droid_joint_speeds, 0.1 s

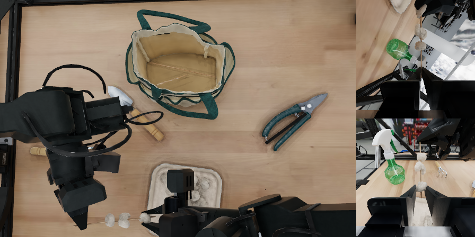R joints 15 124 70 30 13 5, -111 104 86, -1 91 -41, 100 2 1, 16. L joints 14 94 50 -63 72 -14, -108 208 155, -95 -14 -29, -18 -55 82, 1. Camera 4 -1 706, 12 8 -99, 0 -100 -8

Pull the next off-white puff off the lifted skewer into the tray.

[0.03, -0.05, -0.25, 0.21, 0.02, 0.01, 0.88, 0.00, 0.00, 0.00, 0.00, 0.00, 0.00, 1.00]
